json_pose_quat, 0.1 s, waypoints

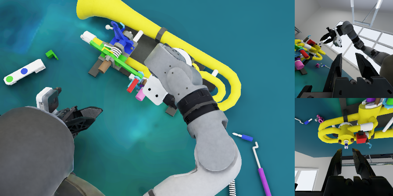R 372 -111 194, 47 -15 -87, 34 94 3, 23. L 192 27 200, 42 -75 52, -79 -1 61, 32. Camera 6 -175 949, 33 14 -93, 40 -92 0
{"right": {"position": [0.372, -0.111, 0.194], "rotation": [0.254, 0.171, 0.951, -0.031], "gripper": 0.023}, "left": {"position": [0.192, 0.027, 0.200], "rotation": [0.699, 0.485, -0.065, 0.521], "gripper": 0.032}}

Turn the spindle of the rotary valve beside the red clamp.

{"right": {"position": [0.378, -0.116, 0.184], "rotation": [0.251, 0.174, 0.951, -0.036], "gripper": 0.022}, "left": {"rotation": [0.700, 0.485, -0.069, 0.519]}}
